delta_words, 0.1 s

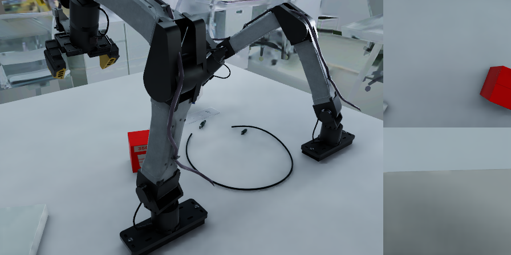R -18 501 1209, -60 75 28, 39 -4 92, 86. L -254 263 762, -28 87 40, 79 -2 61, 94. Camera 589, 0 48 88, 100 0 0

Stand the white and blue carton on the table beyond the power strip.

R left 10 up 9 away 40 tipaway 1 cw 2 tipleft 4 close 3 L right 0
